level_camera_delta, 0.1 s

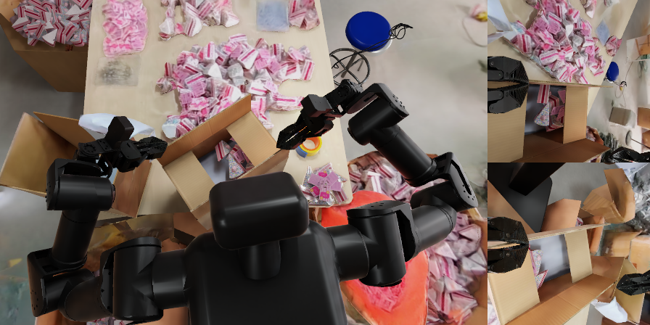R 107 894 343, -65 70 -28, -40 0 92, 0. L -241 896 345, 55 70 45, 63 0 -77, 0. Camera 1342, 0 95 31, 100 0 0

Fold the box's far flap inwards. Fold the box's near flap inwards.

R510498489500498500500 L493496511500500500500
